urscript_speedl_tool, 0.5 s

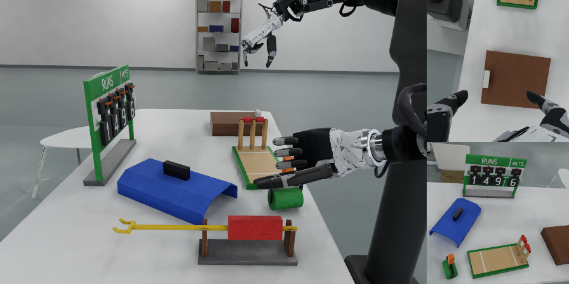R 150 130 1098, -1 97 -23, -98 -5 -18, 66, tips 0 87 197, 0 180 206, -11 117 143, -31 122 144, -48 130 145. L 78 233 435, -89 43 -16, 2 38 93, 43, tips 26 96 198, 28 167 208, 31 119 145, 49 121 142, 66 128 140. Camera 370, 1 36 93, 100 -1 0

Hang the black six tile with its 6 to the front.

halt
